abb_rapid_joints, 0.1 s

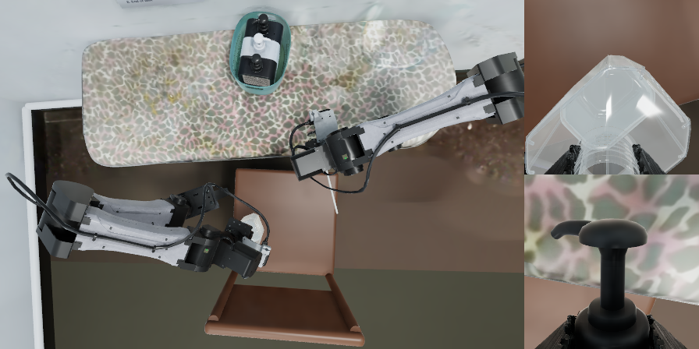R joints 92 71 44 -62 10 97, 22 -131 79, 17 0 -99, -10 -99 -2, 31. L joints -131 64 33 -43 0 0, -142 150 60, -19 -20 -96, -75 66 1, 25. Camera -6 0 849, 2 6 -100, -34 -94 -6
T_ROB_R: MoveAbsJ [92.1,70.9,43.6,-62.4,9.7,97.0], vmax, fine, tool0;
T_ROB_R: g_MoveTo 31.2;
T_ROB_L: MoveAbsJ [-130.9,64.3,33.4,-42.9,0.2,-0.4], vmax, fine, tool0;
T_ROB_L: g_MoveTo 24.6;

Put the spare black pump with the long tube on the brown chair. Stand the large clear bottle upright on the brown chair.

T_ROB_R: MoveAbsJ [108.2,81.6,46.0,-50.0,11.0,93.7], vmax, fine, tool0;
T_ROB_R: g_MoveTo 0.0;
T_ROB_L: MoveAbsJ [-137.5,72.3,25.7,-19.6,0.8,0.4], vmax, fine, tool0;
T_ROB_L: g_MoveTo 0.0;
